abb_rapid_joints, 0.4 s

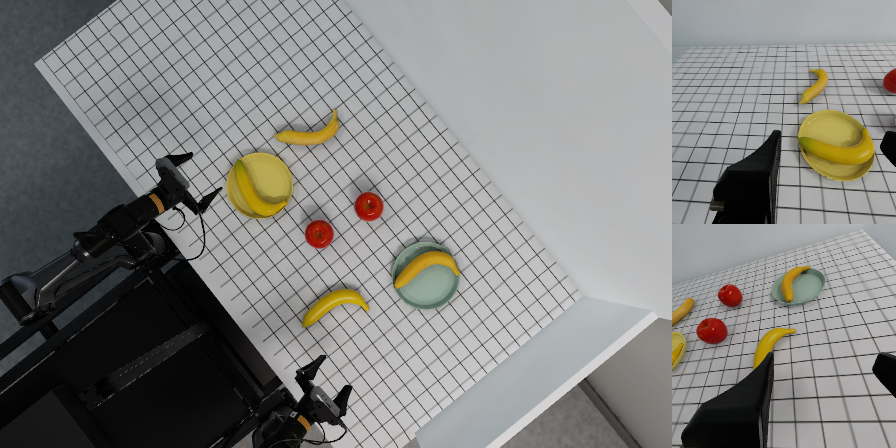R joints 6 28 -16 9 27 9, 205 -258 167, 82 16 -55, 0 -96 -29, 100. L joints 0 42 -30 8 28 -5, 256 312 209, 83 5 -56, 4 -100 -4, 100. Camera 403 -13 1368, 2 3 -100, 79 -62 0
T_ROB_R: MoveAbsJ [5.6,28.0,-15.7,9.0,27.4,9.5], vmax, fine, tool0;
T_ROB_R: g_MoveTo 99.8;
T_ROB_L: MoveAbsJ [-0.3,42.2,-30.1,7.7,28.2,-5.5], vmax, fine, tool0;
T_ROB_L: g_MoveTo 99.8;

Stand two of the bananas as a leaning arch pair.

T_ROB_R: MoveAbsJ [13.5,40.6,-24.8,0.6,32.4,22.9], vmax, fine, tool0;
T_ROB_L: MoveAbsJ [-3.3,58.7,-43.6,10.6,31.0,-10.2], vmax, fine, tool0;
